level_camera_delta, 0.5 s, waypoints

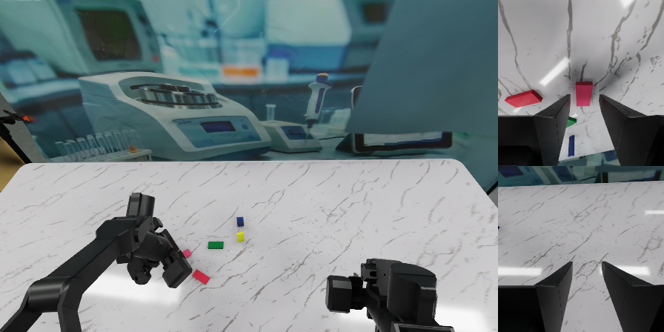R 235 573 216, 8 66 75, 100 -1 -10, 35. L -200 683 325, 31 91 26, -63 -1 78, 35. Camera 704, -1 72 69, 100 2 0

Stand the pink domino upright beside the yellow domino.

R500500500500500500499 L501505500500499500478
